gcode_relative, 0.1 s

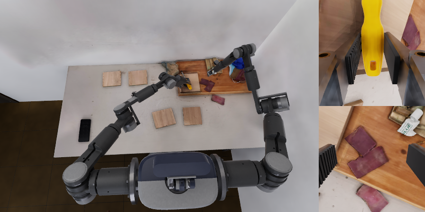R 658 -345 173, 21 10 -97, 42 -91 0, 73. L 624 -177 82, 20 -58 -79, 27 -74 62, 25. Camera 38 56 1284, 33 -1 -94, -5 -100 -1

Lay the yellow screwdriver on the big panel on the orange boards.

T1 G91 G1 X0.0 Y0.0 Z0.0 A0.0 B0.0 C0.0 S74.5
T2 G91 G1 X0.0 Y0.2 Z1.6 A0.0 B0.0 C0.0 S39.9
